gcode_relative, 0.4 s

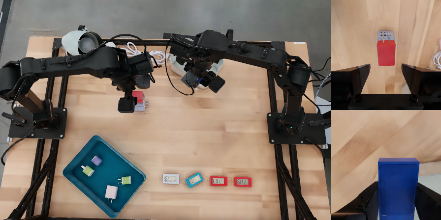R 149 -110 127, 0 0 -100, 66 75 0, 33. L 79 118 156, 0 -18 -98, 100 -2 0, 60. Camera -229 -3 999, 28 1 -96, 2 -100 -1

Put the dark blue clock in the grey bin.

T1 G91 G1 X55.4 Y11.0 Z-2.5 A-0.1 B-0.3 C2.5 S27.3
T2 G91 G1 X0.0 Y0.0 Z0.0 A0.0 B0.0 C0.0 S60.5
